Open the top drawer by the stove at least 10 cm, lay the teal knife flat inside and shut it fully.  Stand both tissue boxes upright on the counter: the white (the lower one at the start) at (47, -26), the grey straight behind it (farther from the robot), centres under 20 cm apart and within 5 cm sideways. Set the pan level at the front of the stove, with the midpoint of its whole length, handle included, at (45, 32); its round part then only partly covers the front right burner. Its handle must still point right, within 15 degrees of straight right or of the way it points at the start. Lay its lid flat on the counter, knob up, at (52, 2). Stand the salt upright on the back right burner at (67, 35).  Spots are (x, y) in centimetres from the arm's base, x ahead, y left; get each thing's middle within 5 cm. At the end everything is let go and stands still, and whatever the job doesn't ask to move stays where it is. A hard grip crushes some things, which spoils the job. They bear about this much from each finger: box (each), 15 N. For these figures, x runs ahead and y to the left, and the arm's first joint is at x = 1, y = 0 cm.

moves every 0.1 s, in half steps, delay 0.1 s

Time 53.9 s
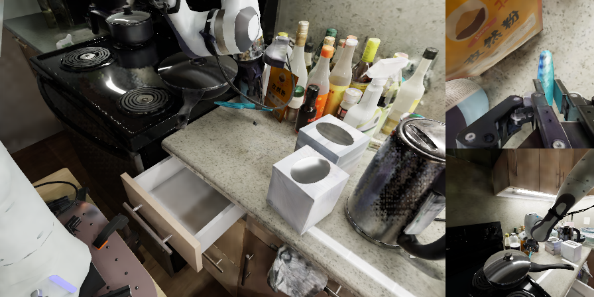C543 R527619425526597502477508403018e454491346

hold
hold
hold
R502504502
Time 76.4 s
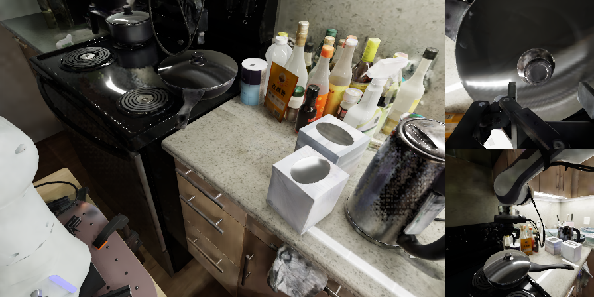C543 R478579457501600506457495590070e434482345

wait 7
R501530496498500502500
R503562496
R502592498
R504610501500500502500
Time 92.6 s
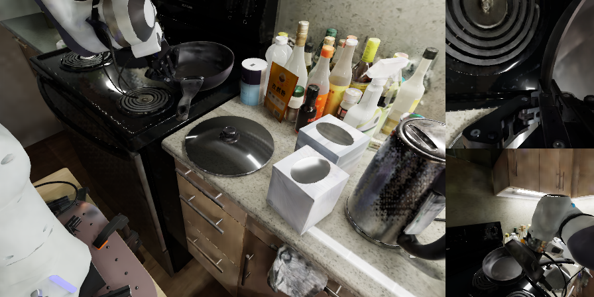C543 R460603432519593531555464576006e426472327

R501504506
R501504506
R501504506
R501504506
R501504506
R501502506
R501502508
R503500509
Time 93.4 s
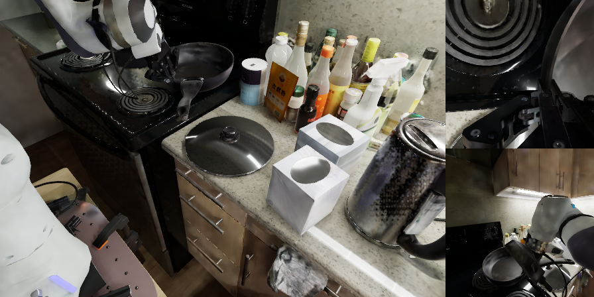C543 R460603432518593531555464576006e426472328

R503498509
R501498504
hold
hold
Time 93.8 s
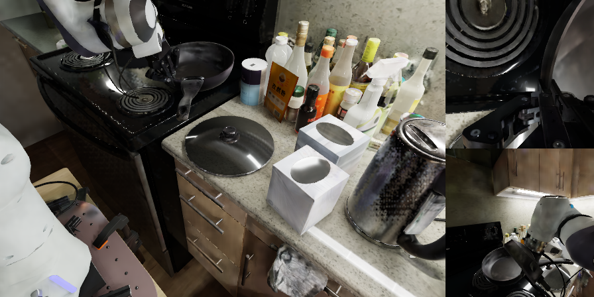C543 R460603433518593531555464576006e426473328

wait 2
R483500495496488501495
R465500490494474501495
R434500485490454500495
R409500474488438498495
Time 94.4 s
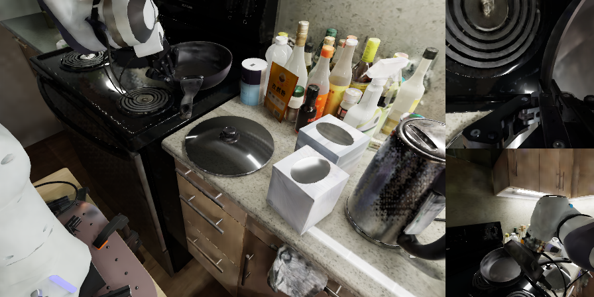C543 R459603434516594532550465579006e426472328

R402498467488434498495
R407496462488436498495
R416490459490440496495
R422486458492442497495
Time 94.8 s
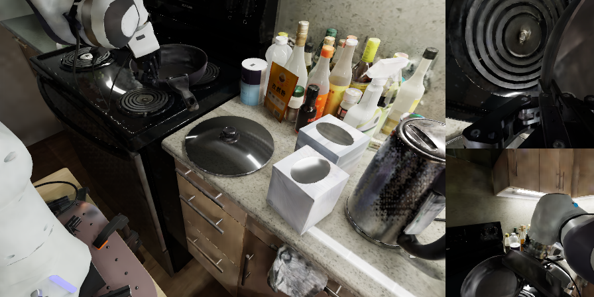C543 R445605433504595531519469593006e422472327

R425482461494444497495
R425480461494444499495
R431482462496448499495
R437486465498452500495
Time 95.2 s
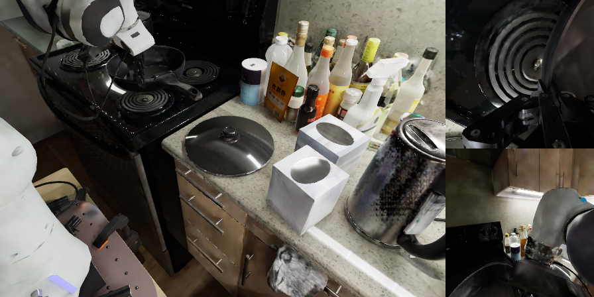C543 R436604431497595530496470595006e419471325

R455500468498468500495
R470512473498480500495
R484520475496490499495
R491526480498494500495
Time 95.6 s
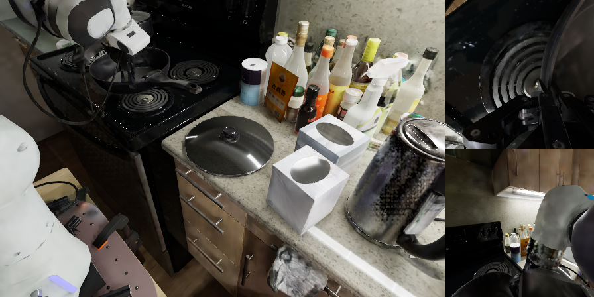C543 R430605429493596529481470594006e418471324

R492528486
R493530491
R491524490
R491518492
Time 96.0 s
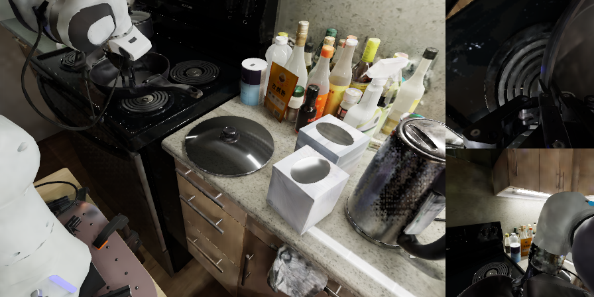C543 R430608428493596528479471593006e419471325

R489510492
R489504494
R489504492500498500535
R489506492500498500535
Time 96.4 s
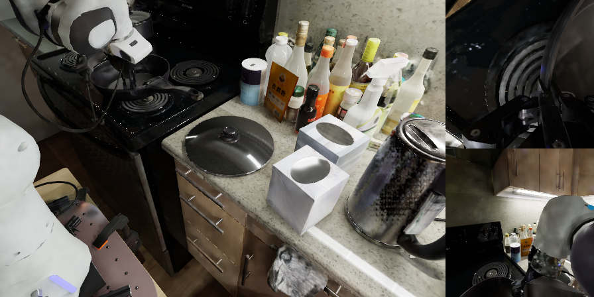C543 R431609428493596528479471593007e419472327

R490506490498498502532
R487512482495500503522
R491512482493500503512
R493512481494500501500
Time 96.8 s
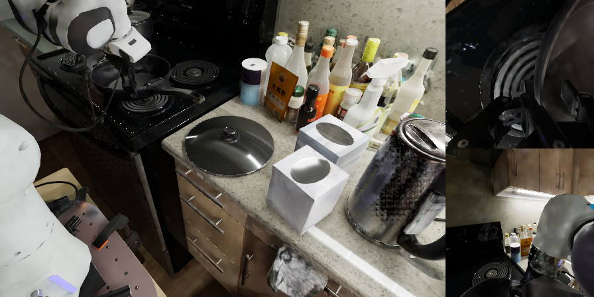C543 R430608429493595530479469593039e419472327

R495510483
R498508487
R499504494
hold
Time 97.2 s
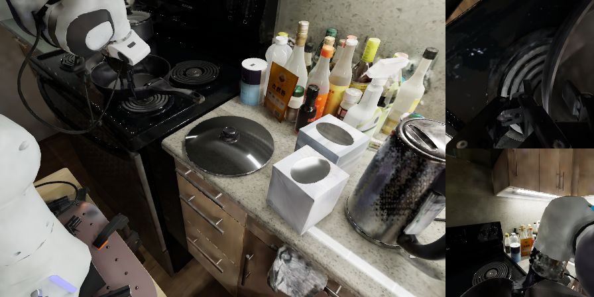C543 R429610427493596528479471593040e419472327

hold
hold
hold
hold
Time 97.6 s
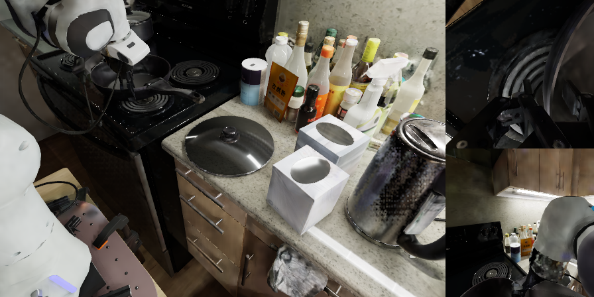C543 R429610427493596528479471593040e419472327

hold
hold
R505470493
R507440483
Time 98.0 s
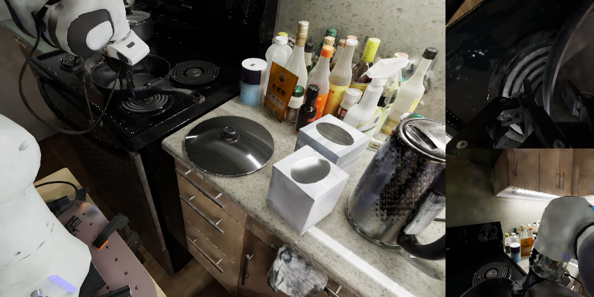C543 R429610426493596527479472594040e418471326

R538414490496502499500
R569398500490506498500
R612406521484510497507
R641420542480514497507
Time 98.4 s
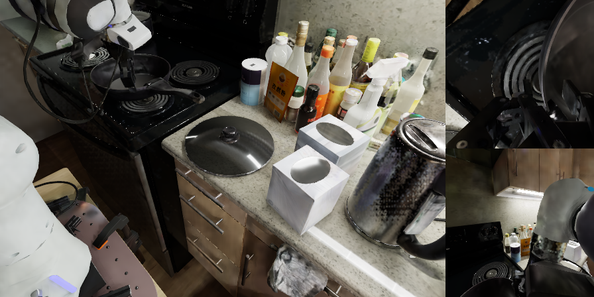C543 R436597425494597523480476595042e417470319

R658448559480514499517
R664474572480514501511
R666498585482512501520
R666516595483510503511
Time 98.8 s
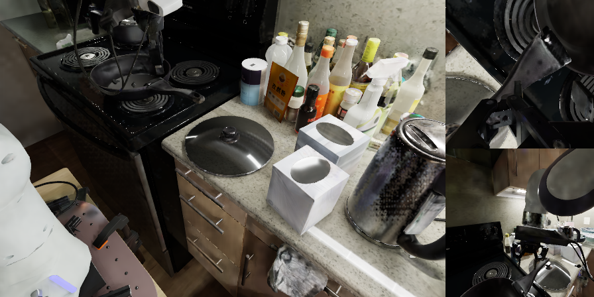C543 R460587430499599514487486598060e422471322

R667524601485508504522
R669524604487506504512
R669518606487504502518
R669512606489504502508
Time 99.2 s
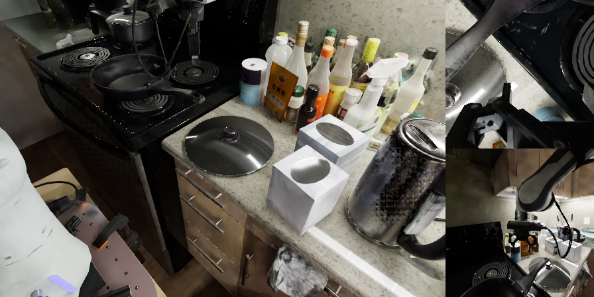C543 R485587439500600507493493599082e434477335

R665510603489502502507
R661510602489500502500
R633516589491498503500
R608524579494498501500
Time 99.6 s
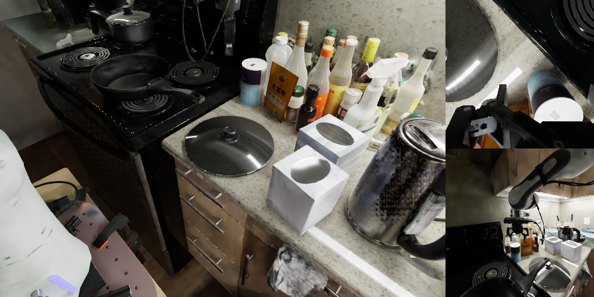C543 R505584448501600503497497600089e444486346

R569528562496496501500
R538528549498494502500
R518526540498492502500
R507522530500492502500
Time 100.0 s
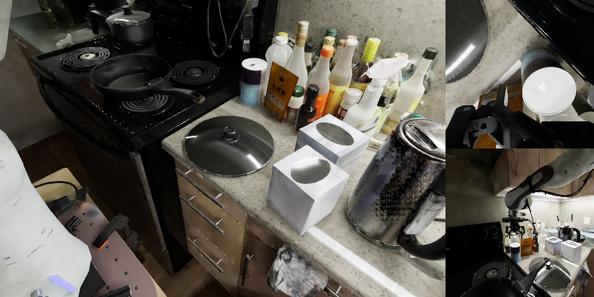C543 R515584453501600500499500600089e450495354

R504522525500492502500
R500522522500492502500
R500522522500492502500
R499522520500494502500
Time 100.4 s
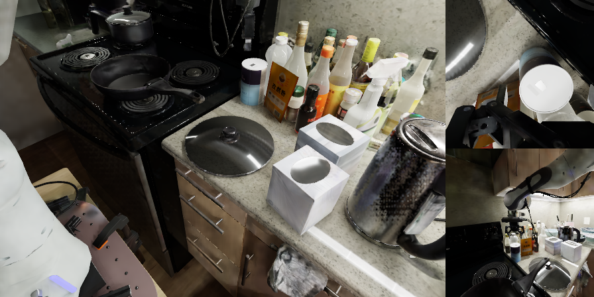C543 R516585455501600500498500600089e451497355

R499518516
R501508508
hold
R500494500
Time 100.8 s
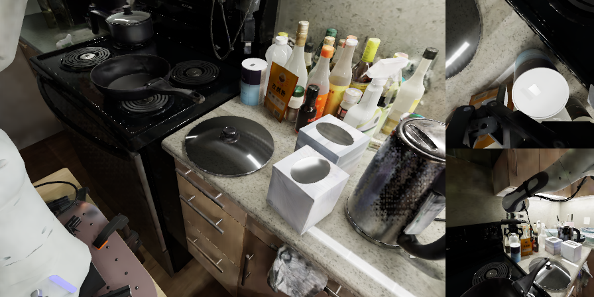C543 R516588457501600499496501600089e452500358

R496494497
R494496497
R494498497
R494498497
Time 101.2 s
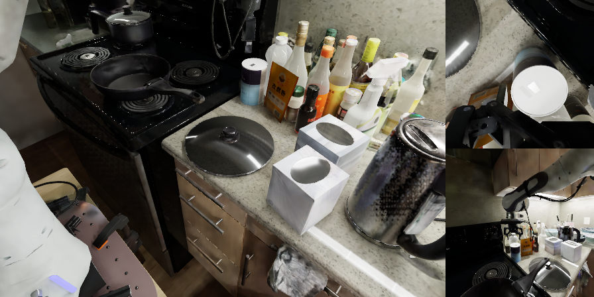C543 R517587457501600499496501600089e452500358

R495498495
R497498495
R497498495
R497498495
R494528497
R490558496
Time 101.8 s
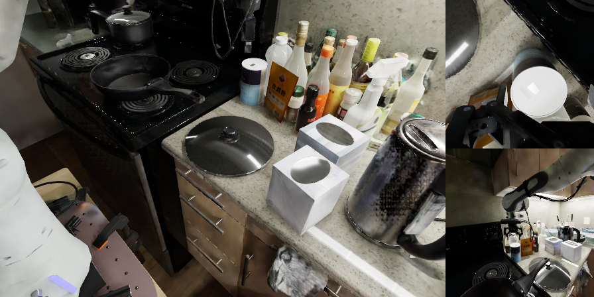C543 R516588457500600500496500600089e452500358

R492588499
R497606504
R511598508
R523584510
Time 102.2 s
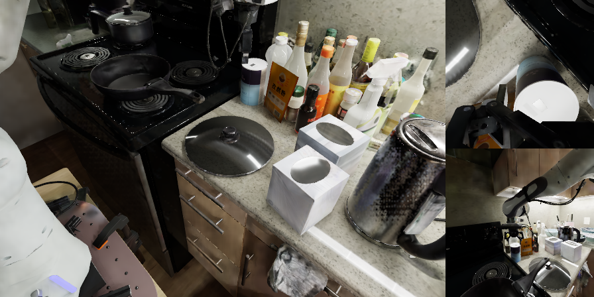C543 R515597456499600498496502600089e452501359

R534560512
R542542513
R546528518
R552522519
